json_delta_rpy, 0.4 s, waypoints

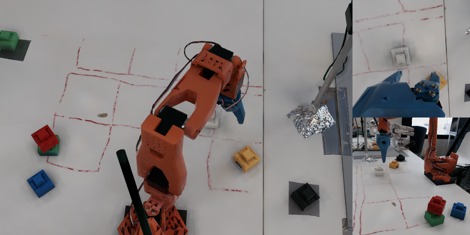R 178 -96 59, -2 -3 -100, -19 -98 4, 45. Camera -212 -52 763, 47 4 -88, 8 -100 0

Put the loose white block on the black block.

{"arm": {"position": {"x": 19.9, "y": 24.1, "z": -12.1}, "rotation": {"roll": 0.1, "pitch": 0.4, "yaw": 6.6}, "grip": 0.40}}
